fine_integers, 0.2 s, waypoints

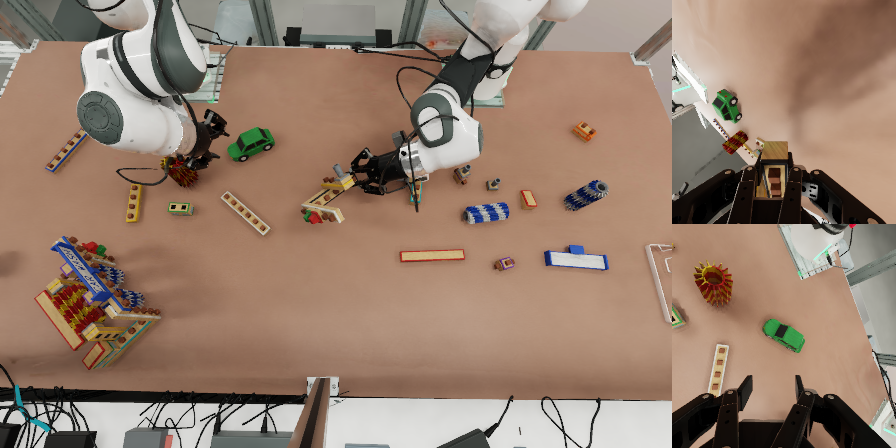R 402 -270 251, -45 12 -88, -76 47 45, 57. L 431 60 127, -3 -78 -63, 66 46 -60, 32. Camera 839 24 935, -32 0 -95, -1 100 0
40167,-27027,25084,13871,-23806,-4790,5732,43130,6040,12717,9342,24351,-11790,3223

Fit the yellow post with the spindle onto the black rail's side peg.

40378,-27086,24893,13842,-23804,-4646,5748,45786,7186,10534,12196,23217,-9935,31
